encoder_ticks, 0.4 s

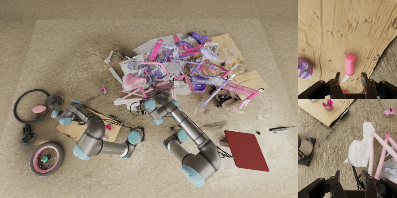R joints 123 -102 120 -120 -80 114, 266 163 236, 9 26 -96, 97 18 14, 54. L joints 150 -59 86 -88 -97 167, 178 732 79, -13 -48 -87, 97 -26 0, 52. Camera 94 113 1248, 25 -3 -97, -3 -100 2
3451,882,3410,683,1134,3342,54,3751,1375,3031,1048,940,3946,52

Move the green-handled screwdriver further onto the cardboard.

3159,683,3457,907,1177,3040,54,3751,1375,3031,1048,940,3946,52
